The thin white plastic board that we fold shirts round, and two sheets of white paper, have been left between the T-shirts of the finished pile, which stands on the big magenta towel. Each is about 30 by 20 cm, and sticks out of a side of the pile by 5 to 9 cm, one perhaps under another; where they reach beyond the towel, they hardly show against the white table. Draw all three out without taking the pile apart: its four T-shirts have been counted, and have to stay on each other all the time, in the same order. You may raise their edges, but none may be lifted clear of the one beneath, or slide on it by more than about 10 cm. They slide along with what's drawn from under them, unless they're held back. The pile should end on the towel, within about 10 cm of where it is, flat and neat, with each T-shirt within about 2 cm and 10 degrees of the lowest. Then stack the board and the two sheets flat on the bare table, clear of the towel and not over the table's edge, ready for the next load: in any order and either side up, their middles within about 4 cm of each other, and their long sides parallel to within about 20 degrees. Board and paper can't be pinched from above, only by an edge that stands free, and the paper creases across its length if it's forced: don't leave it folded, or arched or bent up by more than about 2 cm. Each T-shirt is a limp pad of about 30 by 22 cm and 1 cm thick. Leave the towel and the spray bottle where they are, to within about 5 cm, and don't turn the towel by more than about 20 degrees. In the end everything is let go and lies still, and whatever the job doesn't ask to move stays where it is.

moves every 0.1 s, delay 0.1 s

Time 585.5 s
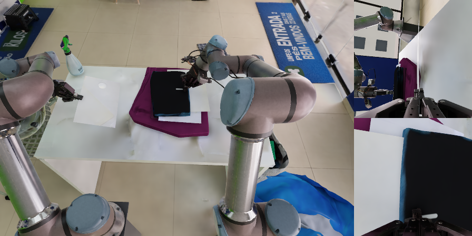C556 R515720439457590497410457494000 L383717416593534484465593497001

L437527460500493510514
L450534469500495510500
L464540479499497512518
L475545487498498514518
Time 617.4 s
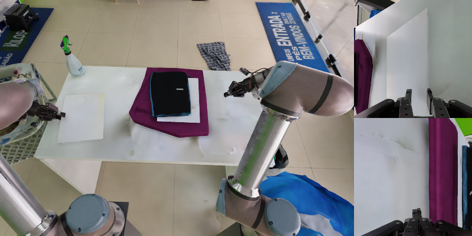C556 R571733441422563503437422502000 L361738407576564511436577491027

hold
hold
hold
hold
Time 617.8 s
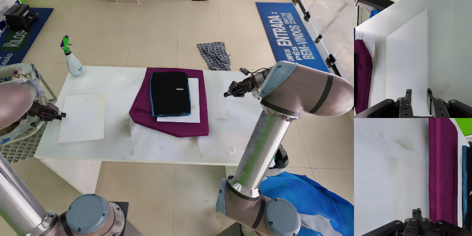C556 R571733441422563503437422502000 L362738407576564510436577491027

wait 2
R494496497500499502500 L497499499
R488493493499498505500 L494499499
R474483484498495511514 L487498498
R460474476496493517511 L480497497
R445467468495491522523 L477490497
R434462464495489526523 L476484496
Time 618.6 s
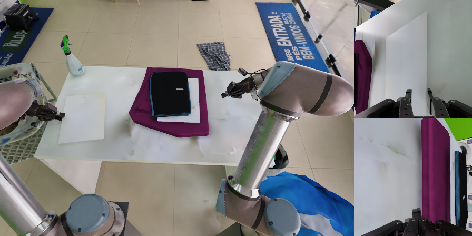C556 R564729437416554498446416502009 L359738406576564510436577491027

R433467466495490524517 L491475500500500501500
R435473470496491522514 L507469503500500502500
R447484479497494515507 L535466510500500504500
R458494487498496510500 L558466516500501506500
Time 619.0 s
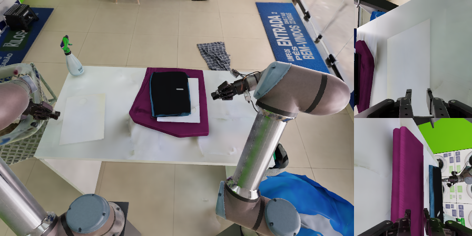C556 R548722429408537489463407501025 L357732406575565510436576491027

R473498493499498506500 L580471522499501507493
R484500497500499503500 L595474525499501508493
R491501498 L605477527499502509490
R495501499 L610479528499502509490
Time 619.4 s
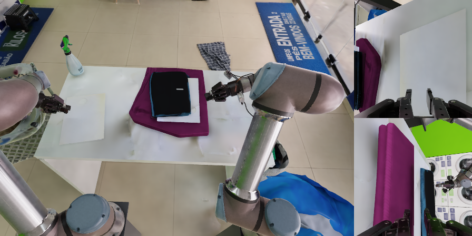C556 R542721428406532487467405501026 L377726412571569509431572491021

R497501499 L612480529500502509493
L613481529500502509494
L614481529500501509494
L614481529499501509494
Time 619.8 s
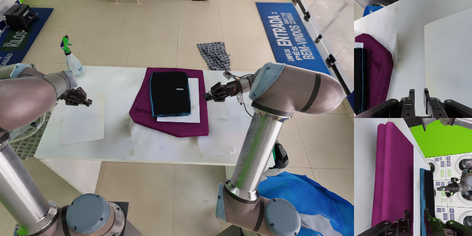C556 R541721427406532487468405501026 L404721418566575507426566492015

L614481529499501509494
L614481529499501509494
L614481529499502509493
L615481529500502509494
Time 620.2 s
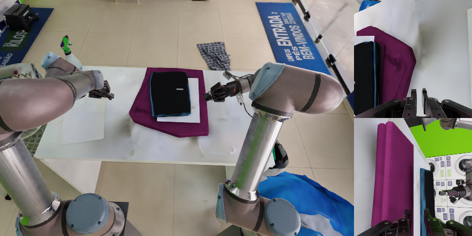C556 R541721427406532487468405501026 L431717425560580506421560492009

L614482528500502509494
L612483528500502509494
L601491526500501508495
L590499523500501507495
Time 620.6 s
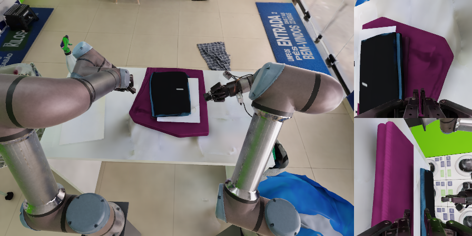C556 R541721427406532487468405501026 L458713432554584504416554493004

L569513518500501505500
L550523513500500504500
L531526508
L518526505
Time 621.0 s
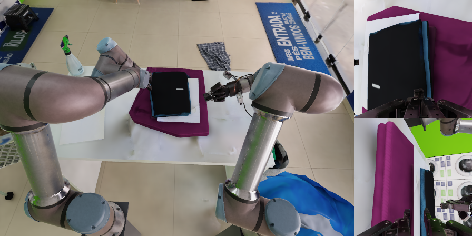C556 R541721427406532487468405501026 L474717435550586504414550493001

L509521503
L504516501
L502510501
L501506500
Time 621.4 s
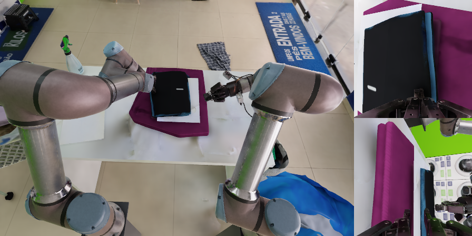C556 R541721427406532487468405501026 L476721436550587504414550493001

L500504499
L500503499
L500503499
L500503499
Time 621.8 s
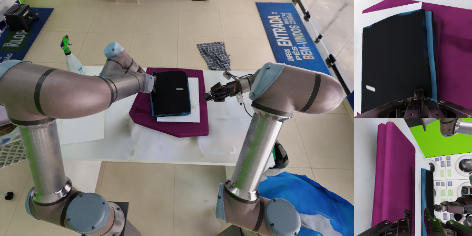C556 R541721428406532487468405501026 L476722436550587505414550493001

L500502499
L500502499
R497501500 L500502499
R493502499 L500502499
R484504498 L500502499
R476506497 L500502499
R471506496 L500502499
R468504497 L500502499
R472503498 L500502499
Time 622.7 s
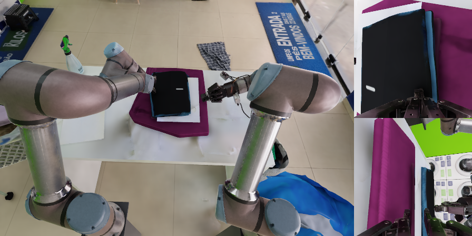C556 R536723427406532487468405501026 L476722436550587504414550493001

R476501499 L500502499
R484498499500500500474 L500502499
R490496499500500500474 L500502499
R494492499500500501474 L500502499
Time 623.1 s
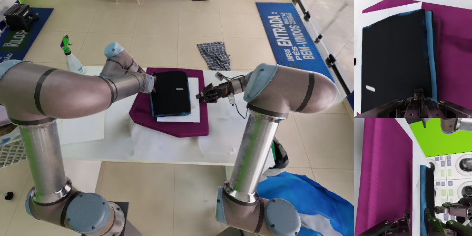C556 R531723427406532487468405501026 L476722436550587504414550493001

R496489499500500502490 L500502499
R497482499500500505485 L500502499
R499476499500500507495
R506472499500500508495
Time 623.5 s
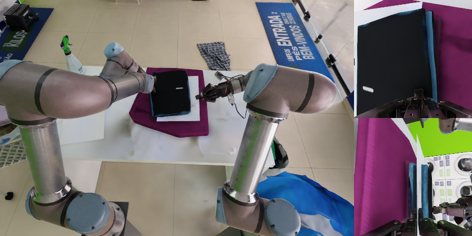C556 R530720427405530487470405502004 L476722436550587504414550493001

R514471498501500509500
R529476497501500507497
R541481496501500505500
R556487494501500503500
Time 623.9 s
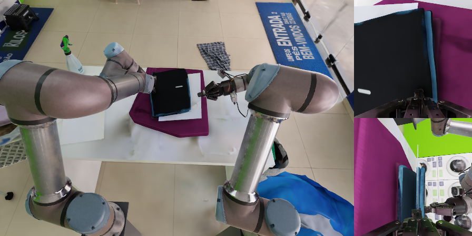C556 R534714426404523487476403501002 L477722436550587504414550493001

R568491492
R579494490
R587496489
R586497489
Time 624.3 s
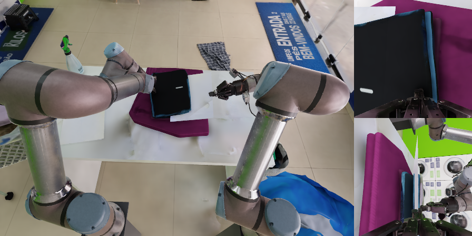C556 R551712424403522487477403501002 L477722436550587504414550493001

R582498490
R567498491
R553499493
R535499495
